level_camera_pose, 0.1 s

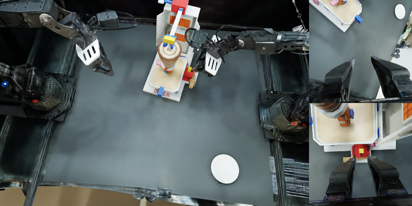R 169 706 441, -48 87 15, 30 0 95, 25. L -130 558 335, 49 86 -11, 38 -33 -86, 33. Camera 802, 1 93 38, 100 -1 0
R542676360452587515530500595025 L468639334549586489538467414033

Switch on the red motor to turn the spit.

R542676360452586515530500595026 L463644336550587502535482408034
